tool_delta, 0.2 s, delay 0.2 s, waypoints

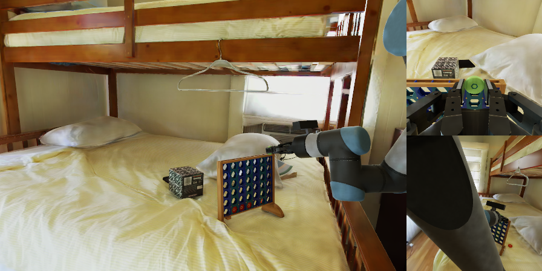R 261 209 847, -51 31 80, 85 1 53, 29. Camera 484, 1 19 98, 100 -3 0

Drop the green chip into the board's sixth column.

R502500507500500501471
